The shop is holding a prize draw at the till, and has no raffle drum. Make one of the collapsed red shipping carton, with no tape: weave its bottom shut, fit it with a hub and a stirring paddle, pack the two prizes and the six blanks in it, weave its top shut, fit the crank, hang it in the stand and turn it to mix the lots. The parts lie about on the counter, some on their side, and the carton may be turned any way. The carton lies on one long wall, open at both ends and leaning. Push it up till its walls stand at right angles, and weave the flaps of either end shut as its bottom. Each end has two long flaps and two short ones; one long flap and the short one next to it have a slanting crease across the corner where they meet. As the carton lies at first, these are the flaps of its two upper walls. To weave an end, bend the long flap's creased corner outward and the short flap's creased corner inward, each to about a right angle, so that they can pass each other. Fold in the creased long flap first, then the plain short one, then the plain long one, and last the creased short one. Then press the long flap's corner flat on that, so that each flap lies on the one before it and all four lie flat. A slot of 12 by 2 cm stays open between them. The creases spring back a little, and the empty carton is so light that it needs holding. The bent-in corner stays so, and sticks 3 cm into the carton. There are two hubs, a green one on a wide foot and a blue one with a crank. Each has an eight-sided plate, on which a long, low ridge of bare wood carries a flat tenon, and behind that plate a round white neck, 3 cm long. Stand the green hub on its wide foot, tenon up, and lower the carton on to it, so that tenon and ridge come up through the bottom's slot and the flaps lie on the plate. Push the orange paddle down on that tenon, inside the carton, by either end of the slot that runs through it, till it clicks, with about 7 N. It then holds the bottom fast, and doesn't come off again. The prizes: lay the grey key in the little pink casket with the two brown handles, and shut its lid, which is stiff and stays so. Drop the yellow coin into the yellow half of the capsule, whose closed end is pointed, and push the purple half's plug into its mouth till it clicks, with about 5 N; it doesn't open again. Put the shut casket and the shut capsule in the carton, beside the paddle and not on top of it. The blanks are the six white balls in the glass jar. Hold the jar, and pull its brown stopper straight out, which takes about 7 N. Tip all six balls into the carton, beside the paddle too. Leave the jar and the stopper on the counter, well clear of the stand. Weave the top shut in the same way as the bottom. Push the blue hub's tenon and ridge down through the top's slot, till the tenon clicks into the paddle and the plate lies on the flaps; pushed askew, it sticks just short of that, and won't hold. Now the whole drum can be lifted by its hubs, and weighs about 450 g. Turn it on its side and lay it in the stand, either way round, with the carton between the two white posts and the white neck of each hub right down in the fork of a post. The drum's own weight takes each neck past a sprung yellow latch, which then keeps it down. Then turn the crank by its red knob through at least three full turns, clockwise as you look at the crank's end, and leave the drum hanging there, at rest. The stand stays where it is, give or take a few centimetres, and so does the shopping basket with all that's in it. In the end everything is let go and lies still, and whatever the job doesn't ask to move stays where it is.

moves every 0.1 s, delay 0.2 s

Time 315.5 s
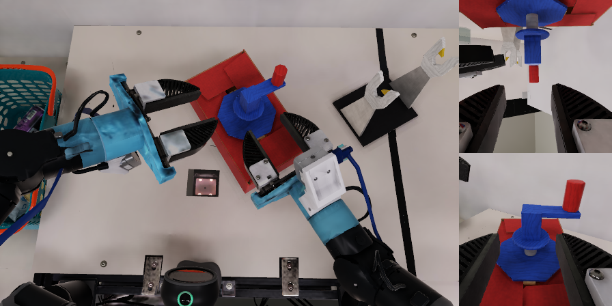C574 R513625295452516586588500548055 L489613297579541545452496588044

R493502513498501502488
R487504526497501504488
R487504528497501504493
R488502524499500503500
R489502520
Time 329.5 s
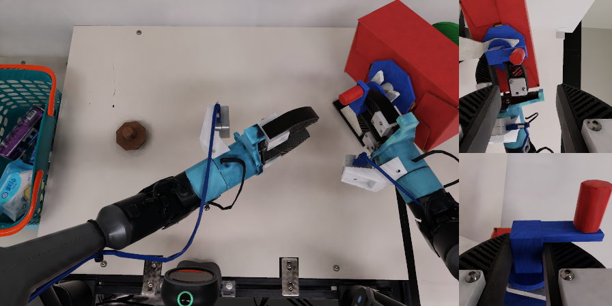C574 R559637312470521593486403518026 L529619294586499551497400503054

R497503498
R497503498
R498503498
R499503498
R499503499
R499503499
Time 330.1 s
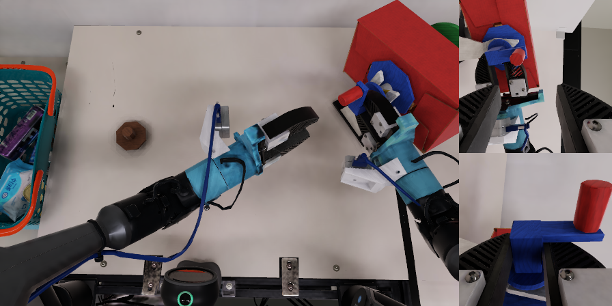C574 R558637312469521593487402517026 L529619294586499551497400503054

R499503499
R499503499
R499502499
R499503499
R499502499
R499502499
R500502499
R500502499
R500502499
R500502499
R500502500
R500502500
R500502500499500500523
R500502500500500500523
R500501500500500500519
R501495503
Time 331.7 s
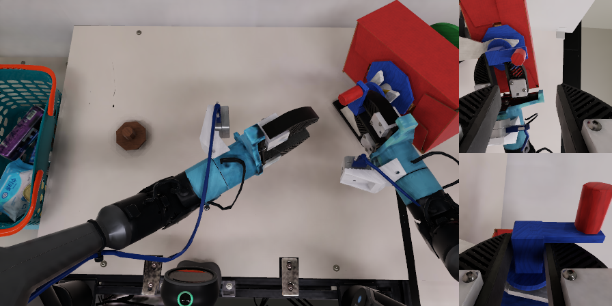C574 R558638311469522592487403519036 L529619294586499551497400503054

R502493504
R502493503
R501494503
R507492489501500500500
R512491475
R513493467499500500500
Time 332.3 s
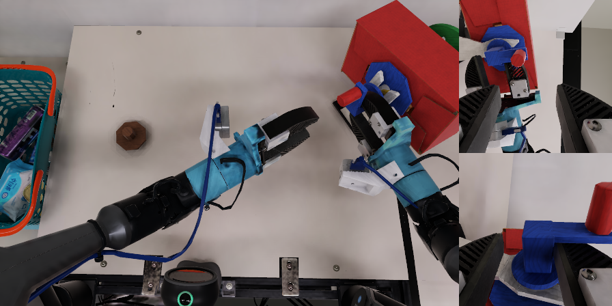C574 R558639311469523592487403520047 L529619294586499551497400503054

R511485466498503502500
R511472469499505503500
R509456476500506504500
R508447483501506504500
R511440489501506504500
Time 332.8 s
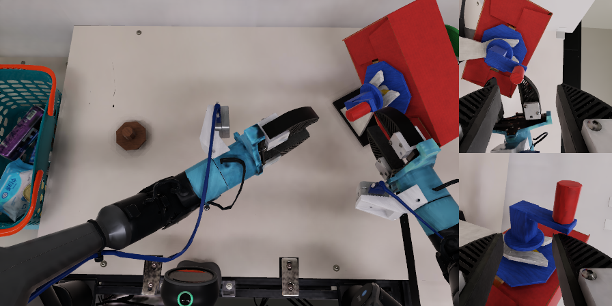C574 R562631299470522593486403518047 L529619294586499551497400503054

R513439490500507504500
R511459493500505503500
R508480496499505502500
R507494499499504502500
R508497501500504502500
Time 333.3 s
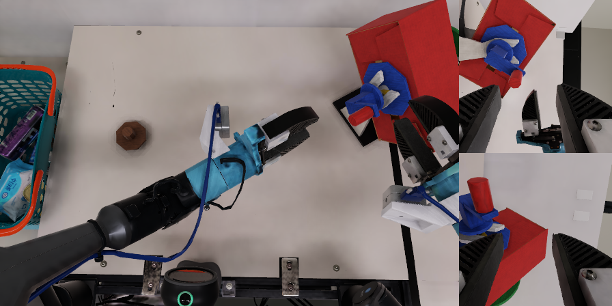C574 R563610295472519594488402516047 L529619294586499551497400503054

R509496501501505501500
R508496501501505501500
R508496501501504501500
R507497502500503501500
R505498501
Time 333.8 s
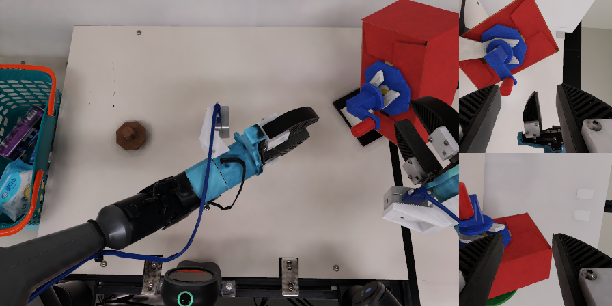C574 R563610294473520594489402518047 L529619294586499551497400503054

R503498501
hold
hold
hold
hold
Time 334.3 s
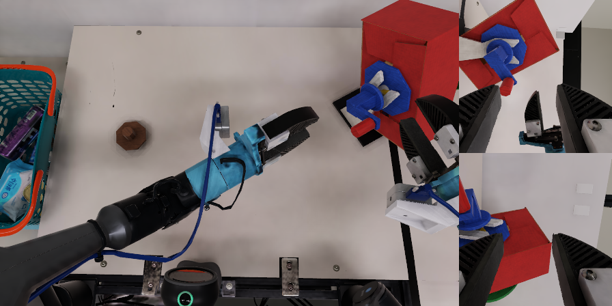C574 R565609294475520595490402518047 L529619294586499551497400503054

L513508498
L525517496
L529518496
L533515495
L533511495
L529508496
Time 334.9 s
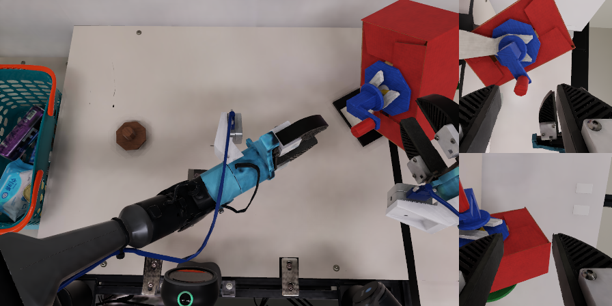C574 R565609294475519595490402518047 L536627294586502551499400505054

L525503500
L522498504
L516494504
L514494504
L514496504
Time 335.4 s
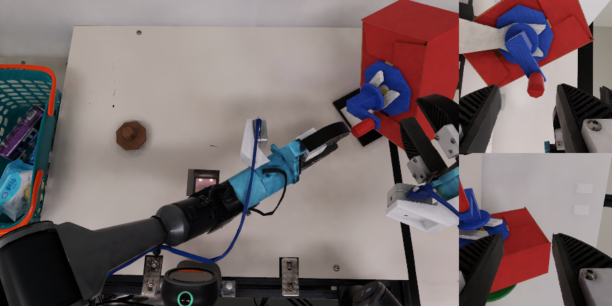C574 R565609294475519595490402518047 L546632294586500551498400504054

L514497504
L510498502
L509499501
L510498502
L511498503
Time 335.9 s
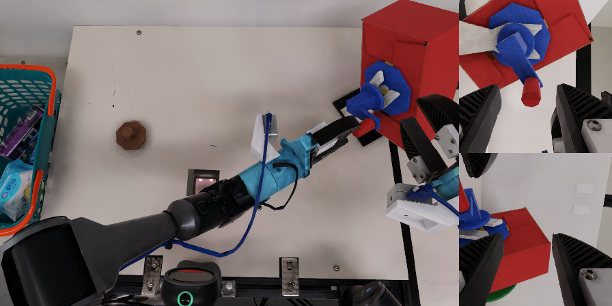C574 R565609294475519595490402518047 L549631296586499551497400503054

L511498503
L509498502
L506498500
L504498499
L504498499
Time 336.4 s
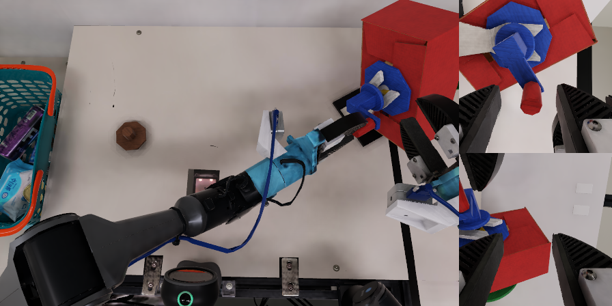C574 R565609294475519595490402518047 L552631297586499551497400503054

L504498499
L504498499500500500460
L503498498500500500460
L502499499500500500460
L501499499500500500479
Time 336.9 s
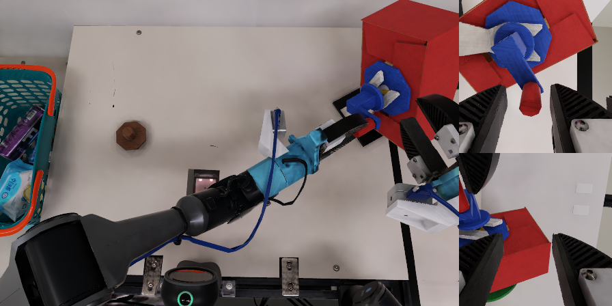C574 R565609294475519595490402518047 L553630297586499551497400503032

L500499500500500500481
L500499500500500500481
L500499500500500500481
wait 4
L503511496499501501490
L505523493
L505530494
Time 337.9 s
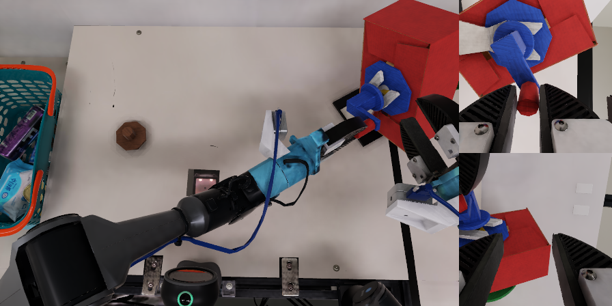C574 R565609294475519595490402518047 L553630297586499551497400503021

L504535496499500502490
L500536502
L497537506498499503490
L492539513497498503490
L487541519496497503490
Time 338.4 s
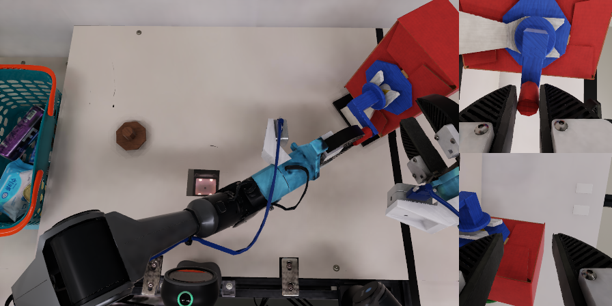C574 R565609294475519595490402518047 L555639296586499551497400503021

L483539525496496503490
L479535531496495502490
L475526536497495501490
L473517539498495499490
L475504538500496498490
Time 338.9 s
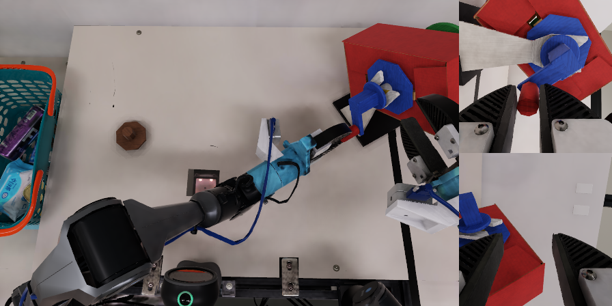C574 R565609294475519595490402518047 L552647302585500553497400504021

L477494535501496496490
L479484532502497495490
L481476529503498494490
L485473522503500495490
L489471517503502496490
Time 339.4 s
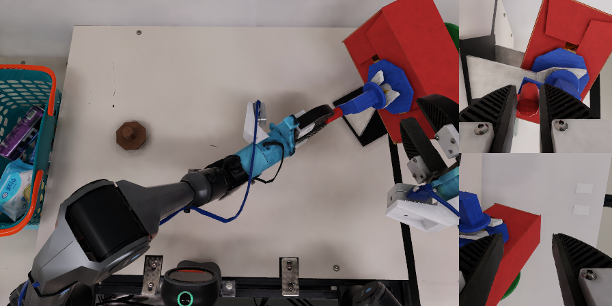C574 R565609294475519595490402518047 L547649312584499554497400504021

L491471513502502497490
L494471509502503498490
L496469506502503498490
L497466503502502498490
L498460500503502497490
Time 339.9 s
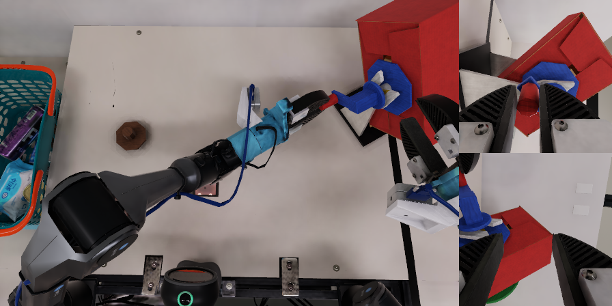C574 R565609294475519595490402517047 L544645317585500552498400504021

L499456497503502496490
L503452491504503495490
L507451485504504494490
L512453477505505494490
L516458470505505495490
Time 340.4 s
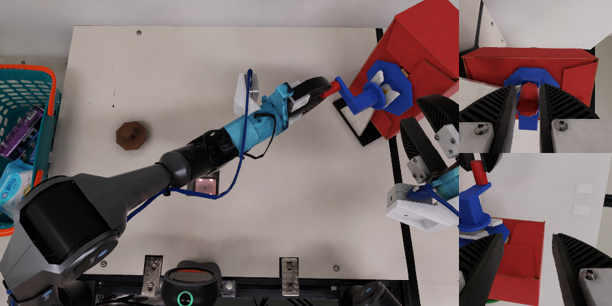C574 R565609294475519595490402518047 L542635318585501553498400504021

L519467465504506497490
L520476464503505499490
L517489467501504501490
L515498471500502502490
L511506476499501502490
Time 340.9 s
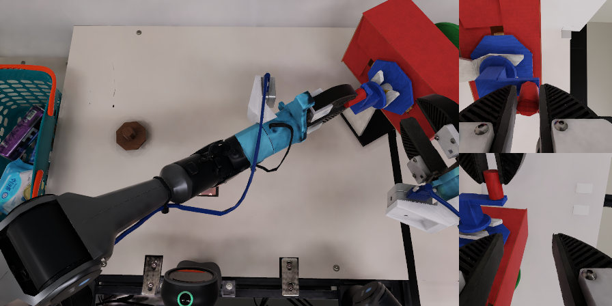C574 R565609294475519595490402518047 L549625307588498547497400501021

L509512478498500502490
L508517480498499502490
L506521484497498502490
L504520488498498501490
L502521491498497500490
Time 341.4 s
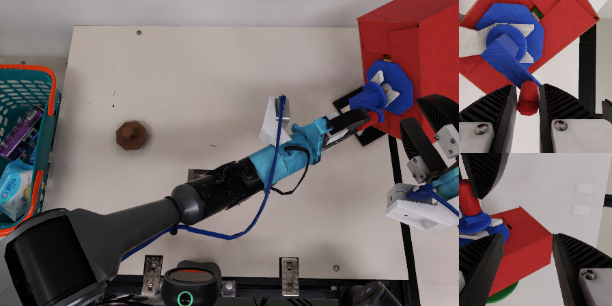C574 R565609294475519595490402518047 L554628299588502547501400503021

L501520493499498499490
L500518494499498498490
L500519495500498498490
L499519496
L499518498
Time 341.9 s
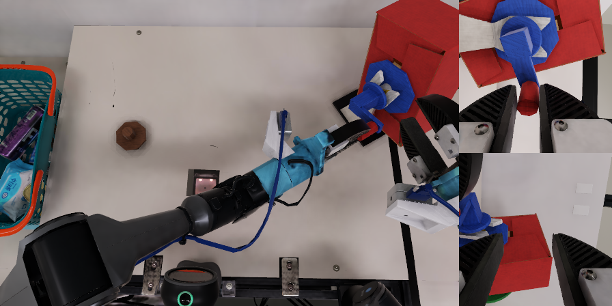C574 R565609294475519595490402518047 L555633296587502550499400504021

L498515498
L498514499
L497514500500500499490
L497516500
L497516501500500499490
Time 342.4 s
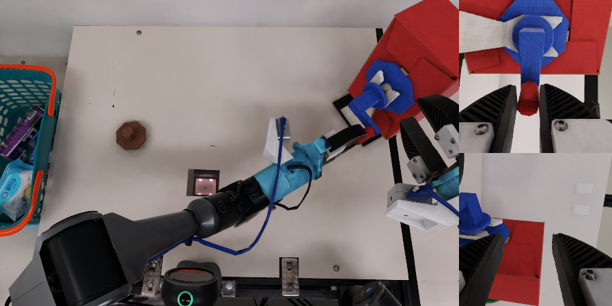C574 R565609294475519595490402518047 L556637296586500551498400504021

L496513501
L496510501
L496508500
L496508500
L497508500
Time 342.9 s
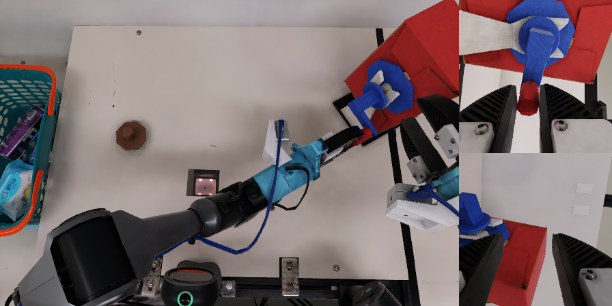C574 R565609294475519595490402518047 L555639296586499551497400503021

L497508500
L497508500
L497506500
L498504500
L499502500
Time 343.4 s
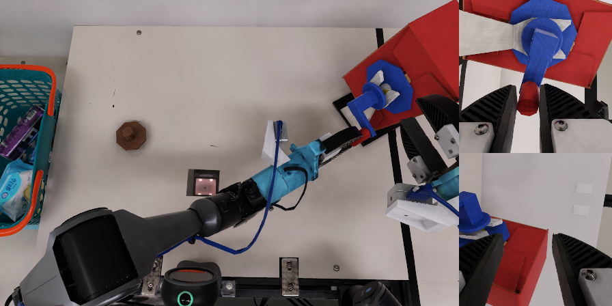C574 R565609294475519595490402518047 L555640296586499551496400503021

hold
hold
hold
hold
hold
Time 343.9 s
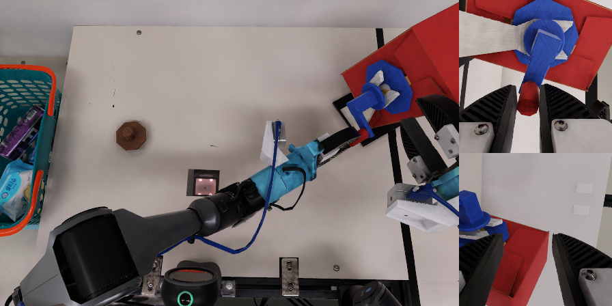C574 R565609294475519595490402518047 L554641296586499551496400503021

hold
hold
hold
L497513506499499502490
L494527512497498503490
